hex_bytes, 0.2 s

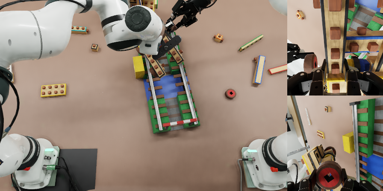R 122 759 619, -74 53 -41, 60 80 -4, 52. L 75 758 558, 27 84 46, -78 47 -41, 32. Camera 1035, -1 94 35, 100 1 0

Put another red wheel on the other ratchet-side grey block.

7FE8008348047F97EDDED800800800800800800FEB
